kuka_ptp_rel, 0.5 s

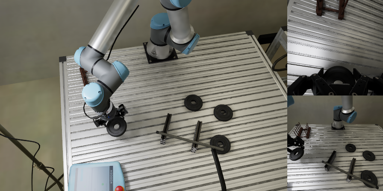R joints 38 -68 101 -111 -89 -62, 436 -329 76, -12 17 -98, -16 97 19, 85. Camera 997 -316 1126, -53 12 -84, 22 98 0

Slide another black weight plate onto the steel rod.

PTP_REL {A1 0.16, A2 0.22, A3 -0.68, A4 1.05, A5 0.22, A6 0.58}
GRIP(74.9)
